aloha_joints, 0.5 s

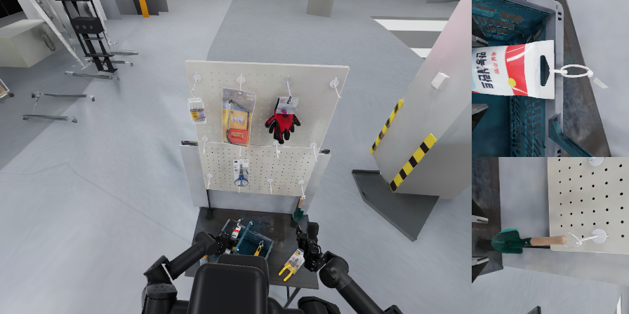R joints 21 -64 -3 -136 -80 24 -49, 449 -309 337, 87 -5 -50, -6 -100 0, 36. L joints -29 26 -54 -89 60 45 30, 490 52 98, 56 -25 -79, -42 -91 0, 60. Camera -113 -1 1406, 70 4 -71, 6 -100 0
[-0.508, 0.447, -0.942, -1.548, 1.048, 0.782, 0.516, 0.57, 0.366, -1.121, -0.046, -2.380, -1.399, 0.427, -0.851, 0.34]

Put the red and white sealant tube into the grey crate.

[-0.419, 0.625, -0.814, -1.911, 1.177, 0.812, 0.686, 0.57, 0.366, -1.121, -0.046, -2.380, -1.399, 0.427, -0.851, 0.34]
